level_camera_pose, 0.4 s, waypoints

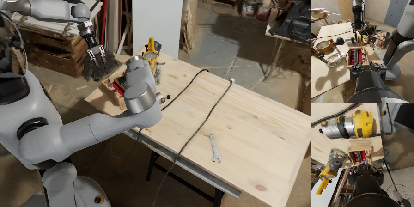R -169 1055 1039, -35 77 54, -85 -2 -53, 28. L -284 1064 1149, 37 71 -60, -85 0 -52, 31. Camera 1185, 0 76 65, 100 0 0
R458764510465577554415498447028 L429766537537571440415500448031

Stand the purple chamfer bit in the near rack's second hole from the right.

R451776511463577553416497446000 L429766537537571440415500448032
